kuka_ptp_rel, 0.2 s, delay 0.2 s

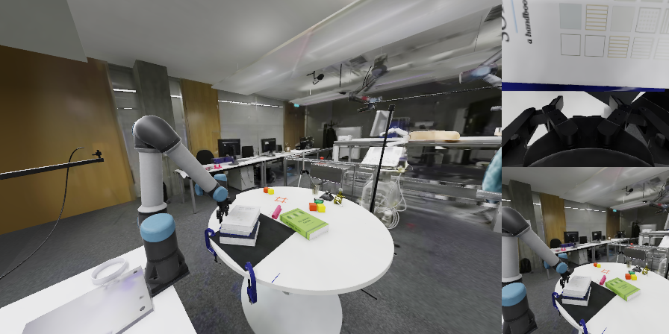R joints -182 -83 138 -145 -90 56, 379 124 64, 0 0 -100, -84 -54 0, 85. Camera -93 -663 590, 67 71 -20, 72 -69 -5

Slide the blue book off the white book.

PTP_REL {A1 -0.72, A2 -0.12, A3 -0.23, A4 0.35, A5 -0.02, A6 -0.71}
